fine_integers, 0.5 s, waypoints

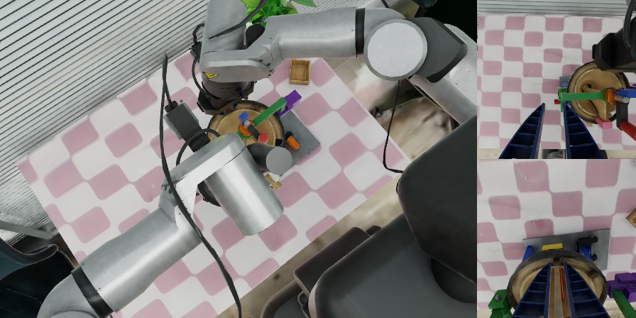R 449 17 188, 1 0 -100, -5 -100 0, 18. L 363 142 309, 43 0 -90, 4 -100 2, 24. Camera 153 208 1120, 20 -15 -97, -59 -81 0
44885,1729,18806,-31383,765,-162,1782,36324,14156,30909,30503,691,6917,2439

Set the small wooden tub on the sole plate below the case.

44821,1790,21723,-31359,794,-127,1736,36321,14169,30909,30510,706,6907,2411
